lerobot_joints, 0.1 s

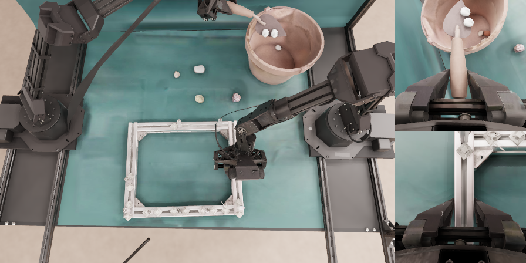R joints 10 16 32 -135 -47 64, -166 -138 22, -52 -2 -85, -4 100 0, 30. L joints 33 35 -45 157 -64 -118, 292 -102 243, 0 -66 -75, -90 32 -29, 26. Camera -302 -6 895, 31 -1 -95, 2 -100 1
{"right_j1.pos": 10.2, "right_j2.pos": 16.3, "right_j3.pos": 32.2, "right_j4.pos": -134.7, "right_j5.pos": -47.5, "right_j6.pos": 64.4, "right_grip.pos": 43, "left_j1.pos": 33.0, "left_j2.pos": 35.4, "left_j3.pos": -45.0, "left_j4.pos": 157.4, "left_j5.pos": -64.4, "left_j6.pos": -117.8, "left_grip.pos": 37}

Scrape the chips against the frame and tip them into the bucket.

{"right_j1.pos": 10.2, "right_j2.pos": 16.3, "right_j3.pos": 32.2, "right_j4.pos": -134.7, "right_j5.pos": -47.5, "right_j6.pos": 64.4, "right_grip.pos": 0, "left_j1.pos": 31.0, "left_j2.pos": 36.6, "left_j3.pos": -46.2, "left_j4.pos": 161.6, "left_j5.pos": -59.1, "left_j6.pos": -107.5, "left_grip.pos": 22}
